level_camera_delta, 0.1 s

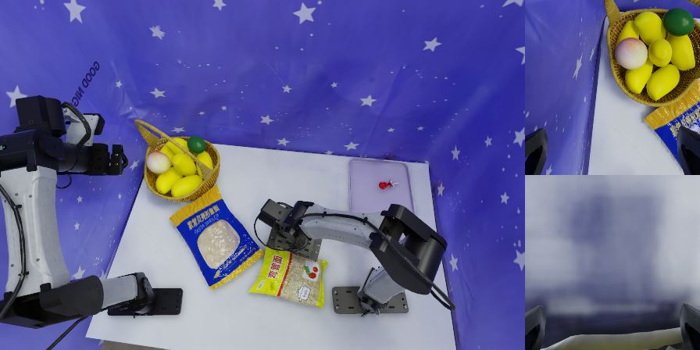R 76 878 255, 2 100 4, 95 0 -32, 98. L -390 585 378, -2 87 48, 100 3 0, 98. Camera 900, -2 87 50, 100 2 0

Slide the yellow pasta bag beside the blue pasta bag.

R499504454496515501500 L500500500
